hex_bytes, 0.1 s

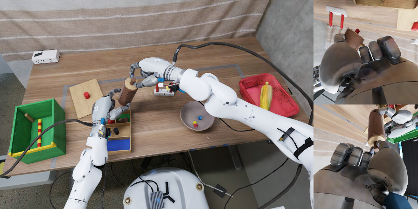R -89 571 476, -57 82 4, 32 26 -91, 15, tips -45 -150 231, -45 -172 231, -20 -142 134, 1 -143 131, 21 -149 124. L -145 709 485, 53 59 61, -56 -30 77, 57, tips -71 133 220, -73 204 221, -32 149 122, -11 150 120, 9 156 113. Camera 850, 0 84 54, 100 0 0

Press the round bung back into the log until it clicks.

7FA8027FE8097FA7EF8987EF81C80B7F97EB80780080080080080080080080080080A808800800800800DA3800800800800800800800800800800800800800800800
